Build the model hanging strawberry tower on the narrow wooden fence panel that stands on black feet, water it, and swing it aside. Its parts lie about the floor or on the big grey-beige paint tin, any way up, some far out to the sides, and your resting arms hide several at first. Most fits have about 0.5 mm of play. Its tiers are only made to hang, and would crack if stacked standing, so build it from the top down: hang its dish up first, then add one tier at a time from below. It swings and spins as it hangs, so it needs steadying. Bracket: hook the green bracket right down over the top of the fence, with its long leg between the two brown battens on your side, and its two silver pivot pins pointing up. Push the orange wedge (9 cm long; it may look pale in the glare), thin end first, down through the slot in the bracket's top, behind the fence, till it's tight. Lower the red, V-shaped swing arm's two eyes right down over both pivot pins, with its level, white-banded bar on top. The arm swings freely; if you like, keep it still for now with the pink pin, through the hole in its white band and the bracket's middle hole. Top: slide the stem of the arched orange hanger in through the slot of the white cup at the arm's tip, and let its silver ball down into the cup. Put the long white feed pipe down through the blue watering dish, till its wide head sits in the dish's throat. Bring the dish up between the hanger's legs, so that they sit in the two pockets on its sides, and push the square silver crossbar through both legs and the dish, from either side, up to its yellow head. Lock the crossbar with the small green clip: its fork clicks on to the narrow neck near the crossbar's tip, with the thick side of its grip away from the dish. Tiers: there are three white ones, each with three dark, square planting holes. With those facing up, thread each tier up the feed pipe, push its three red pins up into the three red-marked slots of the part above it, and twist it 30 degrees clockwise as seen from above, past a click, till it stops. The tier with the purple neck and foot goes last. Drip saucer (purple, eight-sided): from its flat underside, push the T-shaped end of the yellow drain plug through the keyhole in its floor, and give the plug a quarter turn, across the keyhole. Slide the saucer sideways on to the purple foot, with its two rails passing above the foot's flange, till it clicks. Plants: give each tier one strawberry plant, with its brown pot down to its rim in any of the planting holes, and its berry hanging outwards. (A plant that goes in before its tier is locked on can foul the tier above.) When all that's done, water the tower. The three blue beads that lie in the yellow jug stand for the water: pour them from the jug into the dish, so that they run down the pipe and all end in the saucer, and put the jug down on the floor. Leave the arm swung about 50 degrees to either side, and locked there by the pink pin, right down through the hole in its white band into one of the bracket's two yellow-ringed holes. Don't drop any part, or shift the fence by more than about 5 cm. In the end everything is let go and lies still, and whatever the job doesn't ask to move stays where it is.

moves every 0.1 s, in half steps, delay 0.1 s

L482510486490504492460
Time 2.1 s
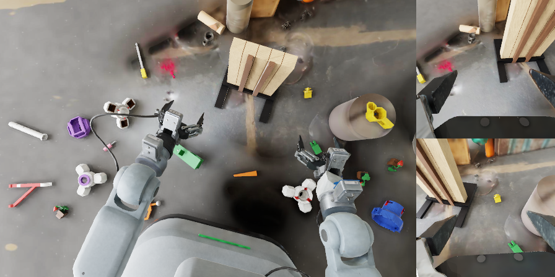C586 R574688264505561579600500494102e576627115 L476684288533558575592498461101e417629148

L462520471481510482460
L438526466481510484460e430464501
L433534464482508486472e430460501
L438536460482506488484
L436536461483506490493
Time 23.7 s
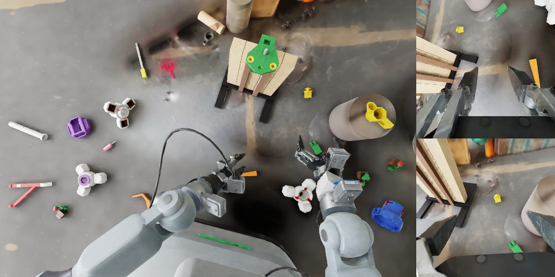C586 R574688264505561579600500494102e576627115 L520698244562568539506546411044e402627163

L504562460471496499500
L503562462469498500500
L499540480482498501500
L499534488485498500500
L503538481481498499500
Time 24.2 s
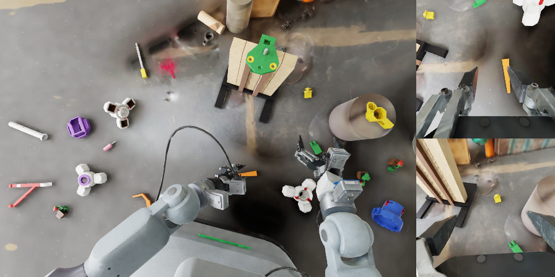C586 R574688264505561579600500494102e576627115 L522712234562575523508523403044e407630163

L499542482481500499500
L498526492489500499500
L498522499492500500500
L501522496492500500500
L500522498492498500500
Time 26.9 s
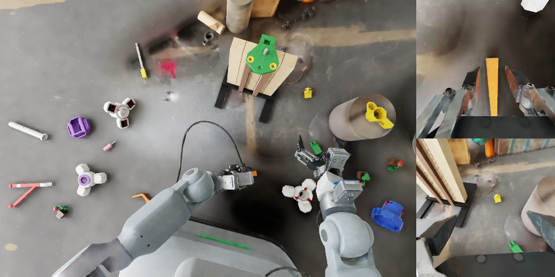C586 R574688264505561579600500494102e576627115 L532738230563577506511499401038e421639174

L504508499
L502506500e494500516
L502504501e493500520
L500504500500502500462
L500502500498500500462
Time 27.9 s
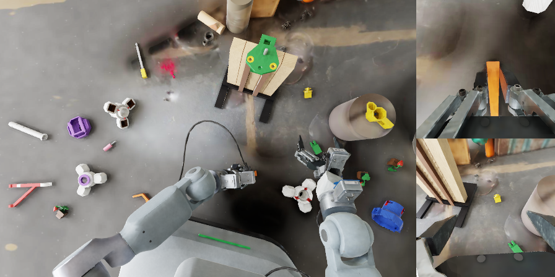C586 R574688264505561579600500494102e576627115 L533739231564577506511499401017e422640176

hold
hold
hold
R488496495499488511460 L498472499
R474490488497476519460 L500442498
R481488484496478516460 L505420503507504494490
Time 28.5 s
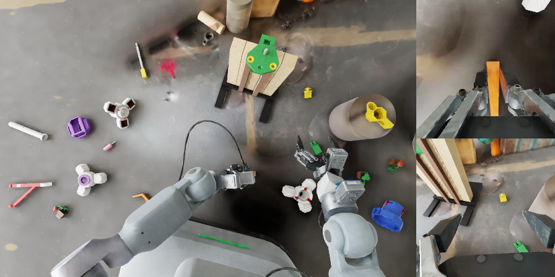C586 R571688264500562579600504497092e577626115 L532738230563578506511499401017e421640176

R476486486496480516460 L507416511512508491490
R471488485496482516471e559472504 L501420510515510492490
R488492493498490507484e551474506 L504444507511506493490
R479490491498486509500 L501446510512508491490
R461484485498480515500 L494438516518512489490
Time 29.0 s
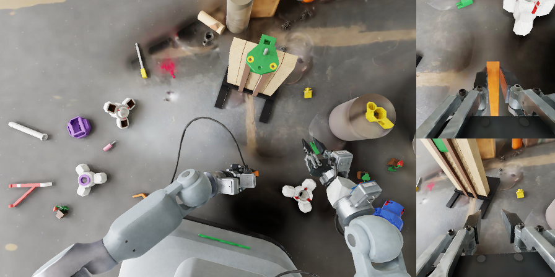C586 R566685261479563575598517513032e591620115 L532721232566574509506506400017e413636175

R472486487499482513500 L491436521520512491490
R467486484498480517500e552472516 L492434525524516488490
R458482480495476520500e560468524 L489432530527518485490
R474490486497482511500 L490456525518512491490
R467490486497482513500 L491456523520512491490
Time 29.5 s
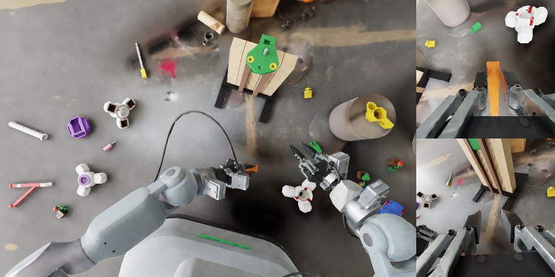C586 R555680256455559567589533531032e603613119 L529706238575565513494526404017e402630178

R451488479495476520500 L489444530528518487490
R447486478495472522500e545484540 L481442538531520486490
R447486480495472522500e545486546 L482444542531520484490
R444492483495472522500 L483448539529520484490
R444496490495474522500 L481458538528518487490
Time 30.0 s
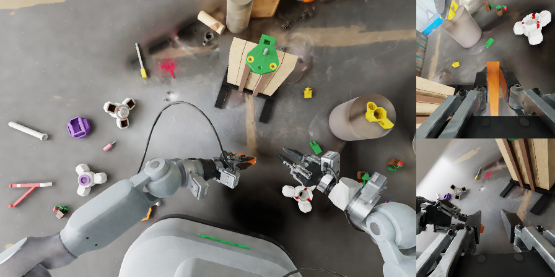C586 R541676251430550551572550549032e611611127 L526693245585552514484550415017e394625183

R466502496497484513500 L486474526519510493490
R474506503498490509500e511506536 L488482519515508494490
R470508504498490509500e512506538 L493478514515510492490
R472510503498490507500 L490484519513508495490
R479508505498492507500 L494486516511508495490
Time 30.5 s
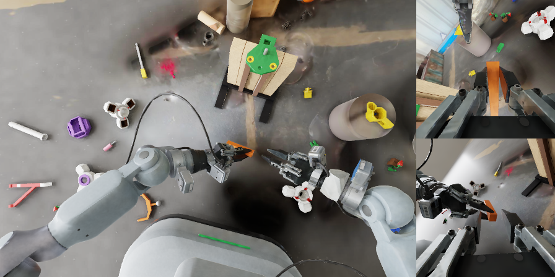C586 R532676250419542540558558556032e613614136 L523686250589543513480565427017e390622187

R483506504497494505500 L495486512509506496490
R493504504 L493488512511506495490
Re513492511 L494488510513508493490
Re515488511 L493490512513508493490
L493490512513508495490
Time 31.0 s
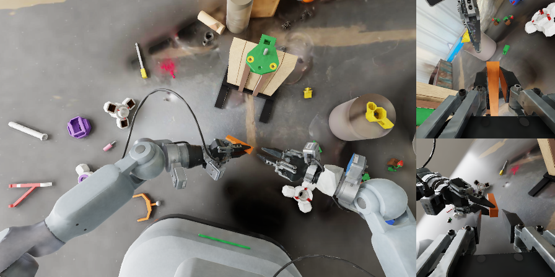C586 R529677251416540537555561557032e613616140 L522683252592537511479572434017e389621189

L494492510511506495490
L498494507505504497490e494492518
Le494492516
hold
hold
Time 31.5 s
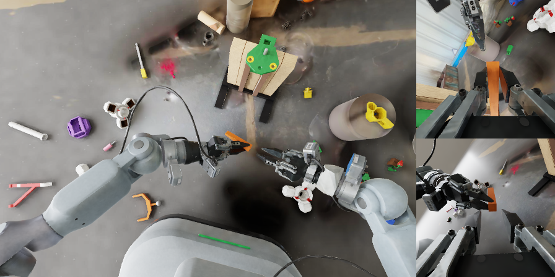C586 R529677251416541536555561558032e614615141 L521681254594534509478577441017e389620192

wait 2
R487512505
R476520512502502500500
R474518511
R477512508
R480510509
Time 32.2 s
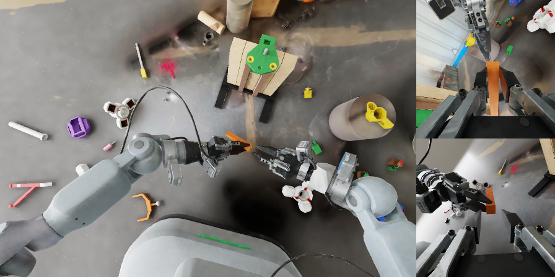C586 R526680252417541537555560557032e611617142 L521681254594533509478577440017e389620192

R481508507e502502514
R485506506e505500513
R489506505
R487506505
R485506504
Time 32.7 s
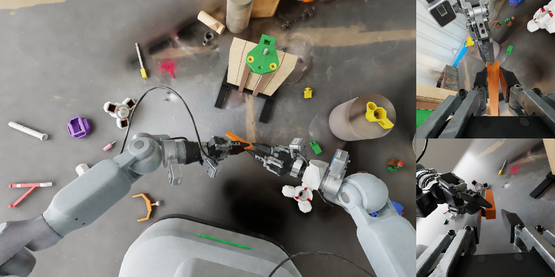C586 R522682254417541538555560557032e611619145 L521681254594533509478577440017e389620192

R490504502
R494504501
R494502501e508496508
R496502501502500500467e508494508
R500500498502500500467
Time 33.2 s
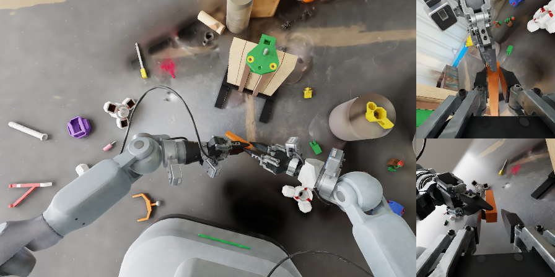C586 R520682255417540538555560558027e610620146 L521681254594533509478577440017e389620192

R500500498500500500479
R500502500500500500485
R500502500500500500485
R500502498500500498485
hold
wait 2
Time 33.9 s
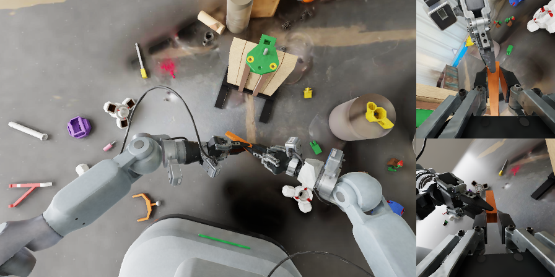C586 R520682255417541538556560558016e611619147 L521681254594533509478577440017e389620192

hold
L500500500500500500517
L500500500500500500517
L500500500500500500514
L500500500500500500505
hold
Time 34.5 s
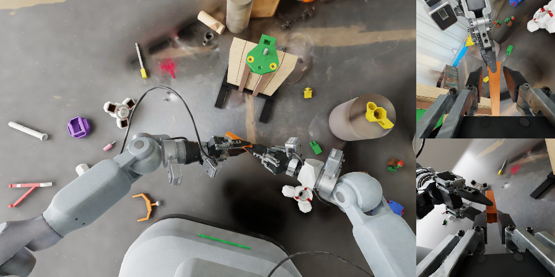C586 R520683255417541538556559558016e611619147 L521681254594533509478577440032e388620192

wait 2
L479492497
L464486495
L460488496
L481492497
L483492496e481474513
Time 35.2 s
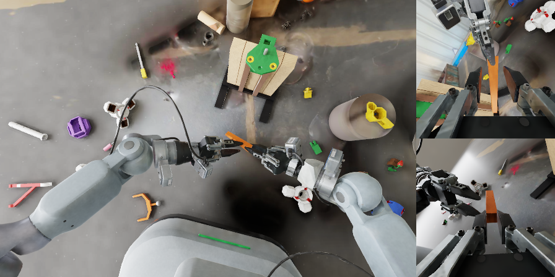C586 R520683255417541538556559558016e611619147 L516680254594534509478577440032e385616191

L483490496e477470516
L481494497
L487494497
L486494495
L487494497
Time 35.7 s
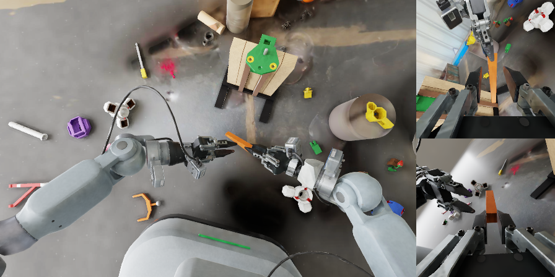C586 R520683255417541538556559558016e611619147 L511678254594534509478577440032e380610193

L487494497
L489494497e485478514
L495498497e489482515
hold
hold
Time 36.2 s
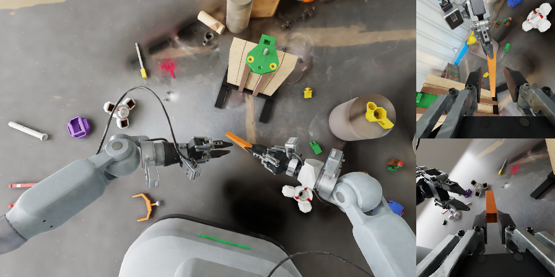C586 R520683255417541538556559558016e611619147 L508677253594534509478577440032e378607195

hold
hold
R504494501512494491490
R509488502522488482490
R513478503528484478490
R516470506529484478490
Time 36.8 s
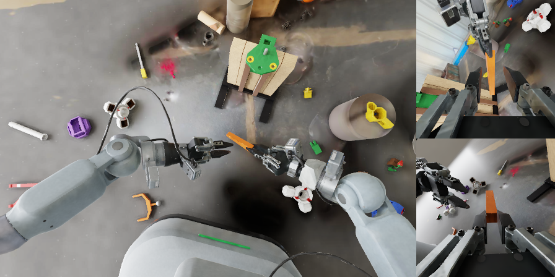C586 R521682255419544538557549566016e613617147 L508677253594534509478577440032e378607195

R518464508529484478490
R519460510529484478490
R521458511532482479490
R522456513530482480490
R524456512530482480490
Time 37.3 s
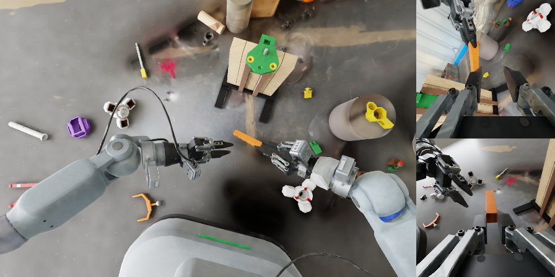C586 R526674256422549538553521582016e619610148 L508677253594534509478577440032e378607195

R522452515530480480490
R523452519530480480490
R524450523530480482490
R524452523529480482490
R527452524528480480490
